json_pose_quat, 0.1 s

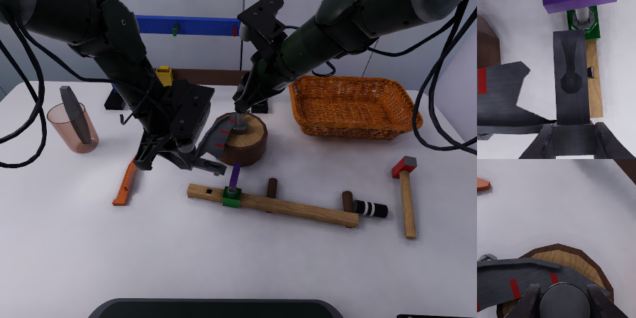R 390 -39 155, 41 49 -77, 83 -54 9, 26. L 283 62 95, -6 -34 -94, -97 24 -3, 24. Camera -19 -18 439, 65 -3 -76, 0 -100 3
{"right": {"position": [0.390, -0.039, 0.155], "rotation": [0.122, -0.819, -0.462, -0.318], "gripper": 0.026}, "left": {"position": [0.283, 0.062, 0.095], "rotation": [0.128, 0.604, -0.778, 0.116], "gripper": 0.024}}

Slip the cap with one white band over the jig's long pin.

{"right": {"position": [0.392, -0.037, 0.147], "rotation": [0.129, -0.830, -0.466, -0.278], "gripper": 0.000}, "left": {"gripper": 0.000}}
